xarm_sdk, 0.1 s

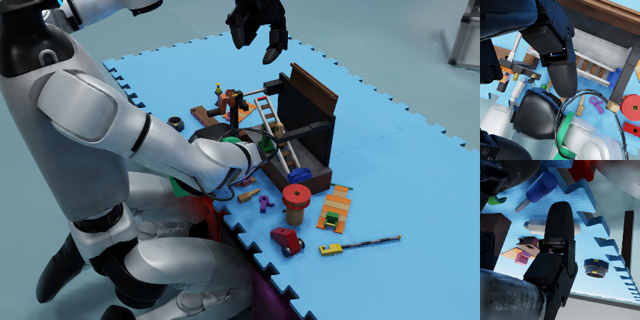R 245 11 15, 7 24 -97, -19 96 22, 28, tips 6 69 126, 3 106 119, -42 46 51. L 328 -46 295, -60 -57 -56, -77 21 61, 51, tips -8 -57 130, -9 -116 125, -46 -48 60. Camera -94 -681 655, 41 67 -62, 85 -53 0
right.set_servo_cartesian([245.1, 11.1, 15.4, 167.2, 6.4, -170.0])
right.set_gripper_position(248)
right.move_thumb(6.1, 68.7, 125.5)
right.move_index(2.6, 105.7, 119.1)
right.move_middle(-42.2, 45.9, 50.9)
left.set_servo_cartesian([327.5, -46.4, 294.6, 132.8, -34.3, -74.0])
left.set_gripper_position(452)
left.move_thumb(-7.8, -56.8, 130.3)
left.move_index(-9.1, -116.1, 125.3)
left.move_middle(-46.1, -47.8, 60.0)

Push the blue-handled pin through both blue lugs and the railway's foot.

right.set_servo_cartesian([246.4, 8.8, 10.4, 168.7, 6.6, -169.4])
right.set_gripper_position(149)
right.move_thumb(6.9, 72.7, 124.5)
right.move_index(3.1, 103.6, 118.5)
left.set_servo_cartesian([327.6, -46.2, 294.3, 132.9, -34.3, -74.1])
left.set_gripper_position(503)
left.move_index(-8.9, -115.4, 125.2)
